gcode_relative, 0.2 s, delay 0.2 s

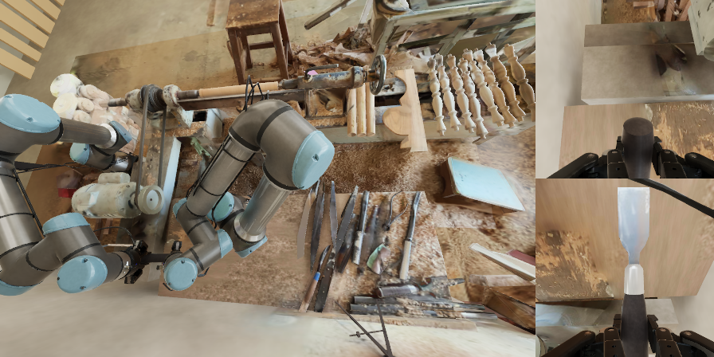R -251 -266 160, -19 61 -77, -95 -30 0, 31. L -273 -199 216, -9 28 -95, 95 31 0, 31. Camera 8 -715 900, 20 27 -94, 36 -92 -18

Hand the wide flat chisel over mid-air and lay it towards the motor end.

T1 G91 G1 X0.0 Y0.0 Z0.0 A0.0 B0.0 C0.0 S7.4
T2 G91 G1 X0.2 Y0.3 Z0.3 A0.0 B0.0 C0.0 S0.0
